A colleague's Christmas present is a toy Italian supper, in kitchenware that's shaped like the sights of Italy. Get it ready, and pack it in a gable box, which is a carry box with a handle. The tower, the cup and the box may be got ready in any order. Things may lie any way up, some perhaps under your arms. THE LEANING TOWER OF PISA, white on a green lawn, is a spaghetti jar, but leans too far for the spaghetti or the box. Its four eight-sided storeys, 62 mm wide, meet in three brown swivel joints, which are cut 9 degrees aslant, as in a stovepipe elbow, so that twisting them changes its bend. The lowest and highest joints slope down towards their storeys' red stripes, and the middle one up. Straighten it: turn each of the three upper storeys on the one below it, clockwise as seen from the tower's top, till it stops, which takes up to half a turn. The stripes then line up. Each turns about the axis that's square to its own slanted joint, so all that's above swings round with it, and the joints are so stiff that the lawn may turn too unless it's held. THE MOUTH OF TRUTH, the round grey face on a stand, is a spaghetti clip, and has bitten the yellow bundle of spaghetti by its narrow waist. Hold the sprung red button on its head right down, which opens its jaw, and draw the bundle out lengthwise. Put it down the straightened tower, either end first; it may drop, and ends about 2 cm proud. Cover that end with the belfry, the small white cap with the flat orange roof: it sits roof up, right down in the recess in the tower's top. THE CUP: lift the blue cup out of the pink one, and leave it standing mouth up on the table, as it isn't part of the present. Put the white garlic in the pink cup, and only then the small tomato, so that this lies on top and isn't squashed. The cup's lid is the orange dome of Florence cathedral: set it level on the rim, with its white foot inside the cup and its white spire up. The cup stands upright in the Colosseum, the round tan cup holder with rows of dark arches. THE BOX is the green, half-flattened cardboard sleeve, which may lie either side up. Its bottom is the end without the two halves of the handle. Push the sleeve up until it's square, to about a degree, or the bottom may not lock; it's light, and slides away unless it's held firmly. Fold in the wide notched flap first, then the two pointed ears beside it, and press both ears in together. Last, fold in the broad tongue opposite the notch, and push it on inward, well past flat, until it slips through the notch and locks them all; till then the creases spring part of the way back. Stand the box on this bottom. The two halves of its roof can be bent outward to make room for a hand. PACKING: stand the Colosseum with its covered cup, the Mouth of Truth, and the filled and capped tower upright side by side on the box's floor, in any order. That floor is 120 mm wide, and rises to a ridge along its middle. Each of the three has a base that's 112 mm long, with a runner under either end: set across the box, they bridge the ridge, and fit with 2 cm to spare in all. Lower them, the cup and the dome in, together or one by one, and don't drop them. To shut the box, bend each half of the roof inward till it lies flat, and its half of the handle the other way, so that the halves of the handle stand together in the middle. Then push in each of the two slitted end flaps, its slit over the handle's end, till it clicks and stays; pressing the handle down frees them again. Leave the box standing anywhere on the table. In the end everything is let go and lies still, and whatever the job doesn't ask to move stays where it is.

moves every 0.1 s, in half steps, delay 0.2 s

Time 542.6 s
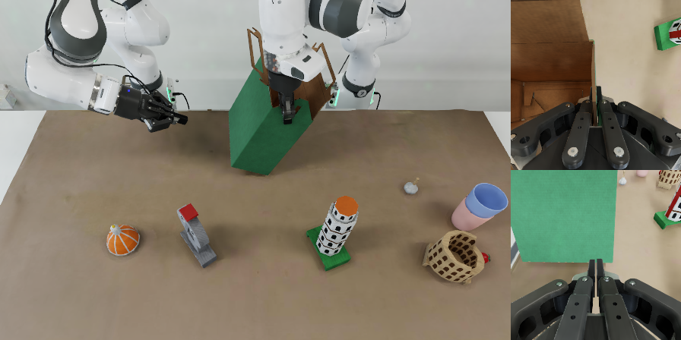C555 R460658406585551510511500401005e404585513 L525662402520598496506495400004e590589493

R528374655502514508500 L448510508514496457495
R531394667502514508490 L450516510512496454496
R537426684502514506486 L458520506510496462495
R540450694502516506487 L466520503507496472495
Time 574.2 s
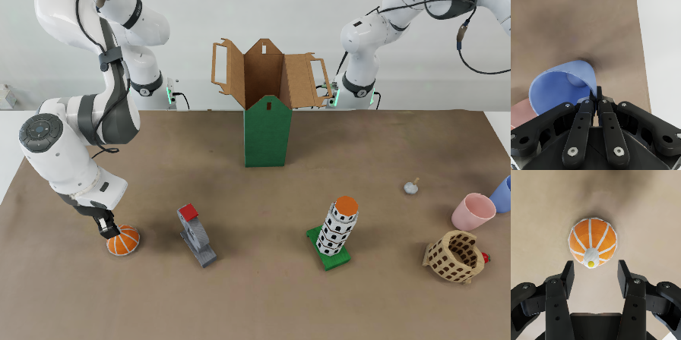C555 R418695340501600502548501412051e401600456 L696701374490599504597511477005e633606466

L506506490
L504506490
L502506492
L500506494
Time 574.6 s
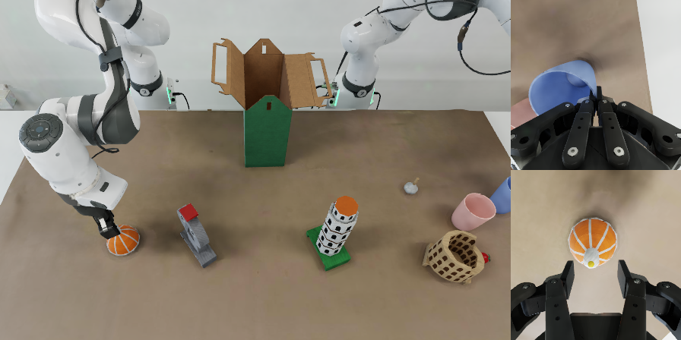C555 R418695340501600502548501412051e401600456 L697701374488599503596512475005e634606466

L498506498
L496506500
L496506500
L496506500
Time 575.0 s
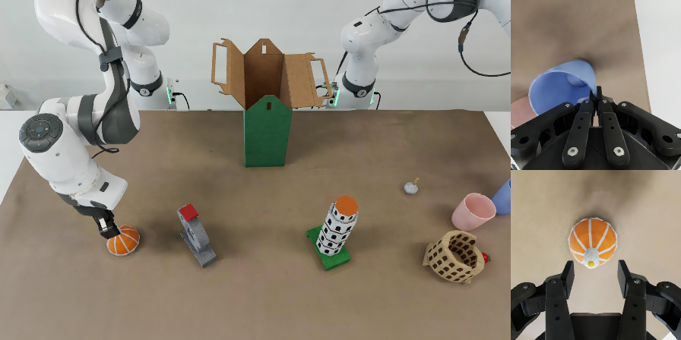C555 R418695340501600502548501412051e401600456 L697701373488599502596512475005e634607465

L496506500502500500525
L496506500502500500525
L496506500502500500525
L498502500502500500515
L498494500
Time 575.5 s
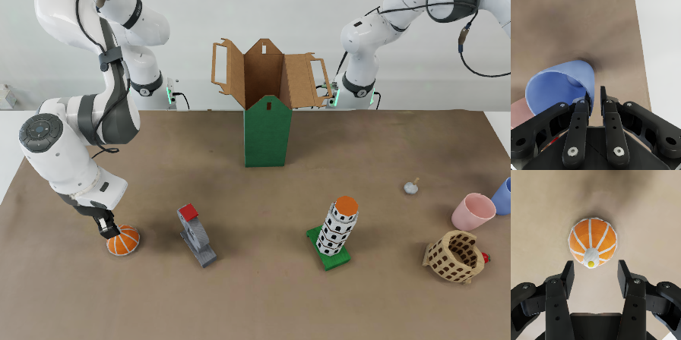C555 R418695340501600502548501412051e401600456 L697703373488599503596513475027e634607465

L500488502
L500488504
L498492506
L496494508
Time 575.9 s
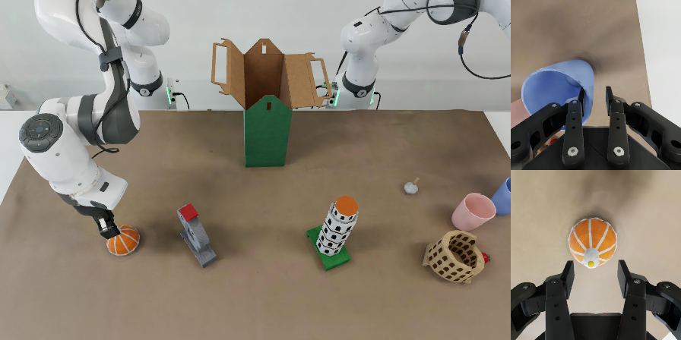C555 R418695340501600502548501412051e401600456 L697703372488599503596512475030e635608464

L496496508
L498496508
L498494506
L500484506
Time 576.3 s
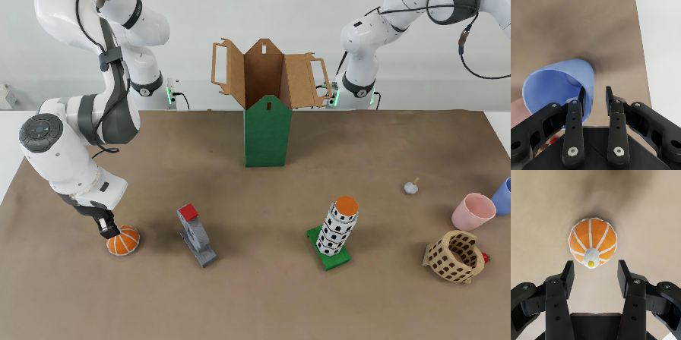C555 R418695340501600502548501412051e401600456 L697703372488599503596513475030e635608464

L502472506
L498442498498506498500
L494418492496514498500
L461412466492540496500
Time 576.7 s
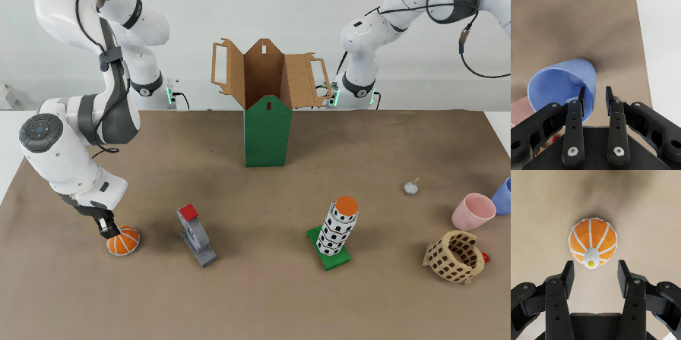C555 R418695340501600502548501412051e401600456 L696700373487599503596513475030e634607465

L428420443490566496500
L401446426490584492500
L387470415492590490500
L381490411492592490515
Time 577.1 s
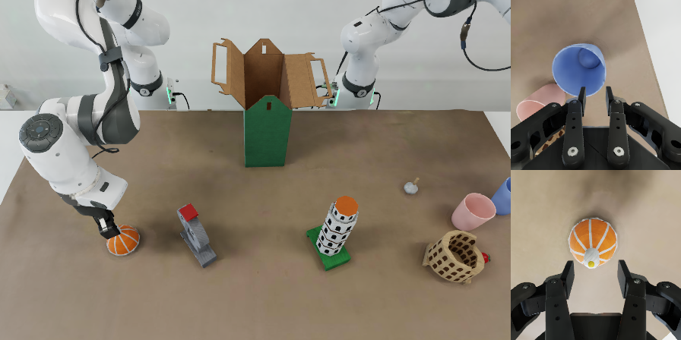C555 R418695340501600502548501412051e401600456 L688686366488599500587510451030e631605466

L384500407492594490515
L390504406492594488515
L396510400490594488500
L398516392490594488500
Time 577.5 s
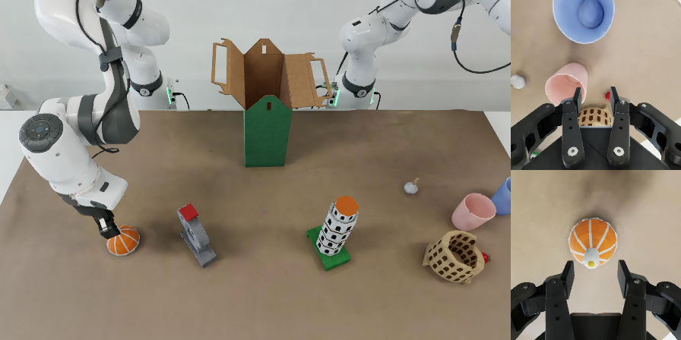C555 R418695340501600502548501412051e401600456 L666683353491600501555505417045e626605463

L396522388488594488500
L397528384488594488500
L397530384488594488500
L402542388490592488500
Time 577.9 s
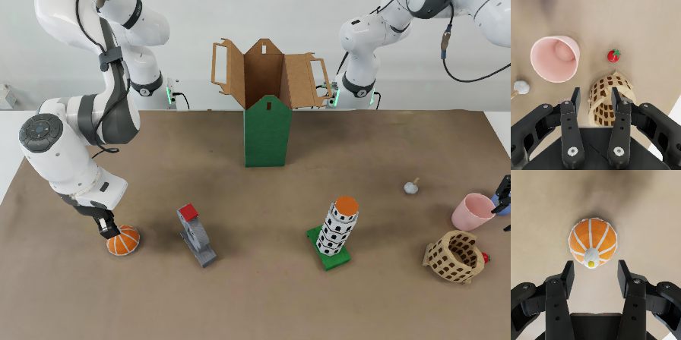C555 R418695340501600502548501412051e401600456 L647683340495600499510499401045e622609458

L408552392490588488500
L434554409492570490500
L457552426494552492500
L484536447494532494500
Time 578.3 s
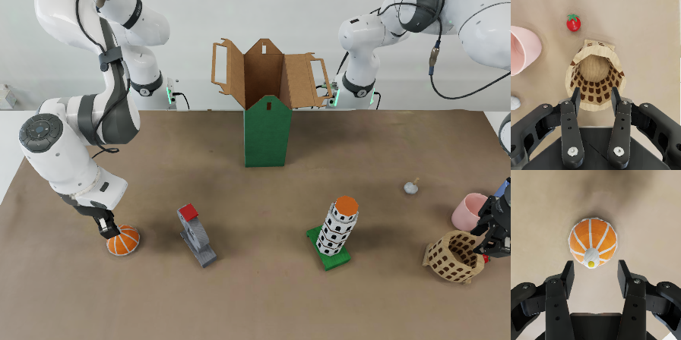C555 R418695340501600502548501412051e401600456 L630687328498600497467496406045e619615451

L502522462496518496500
L509512474496510496500
L511508480496508496500
L509510484498506496500
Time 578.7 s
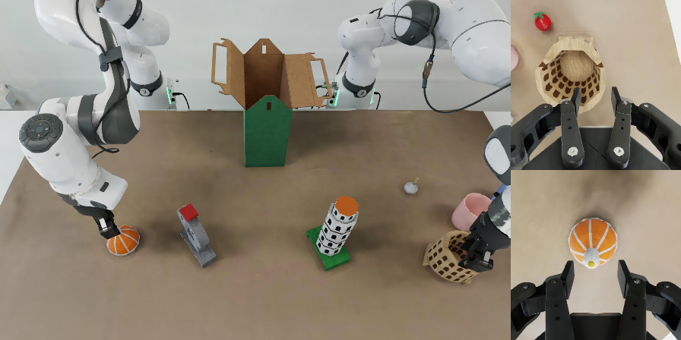C555 R418695340501600502548501412051e401600456 L628691324499600496456496410045e618620447

L509512484498506496500
L505512486
L500510488
L498508490
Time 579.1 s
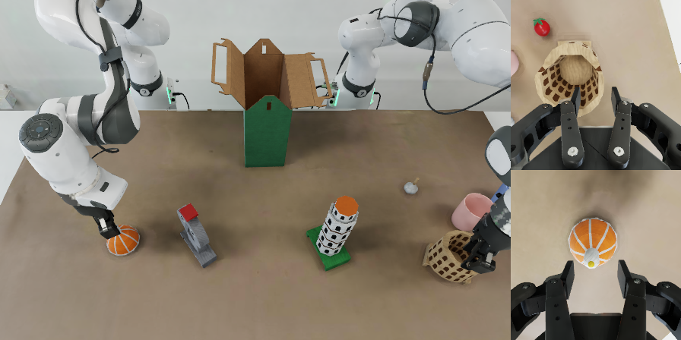C555 R418695340501600502548501412051e401600456 L629691323500600495454496411045e618621446

L498502494
L498498496
hold
hold
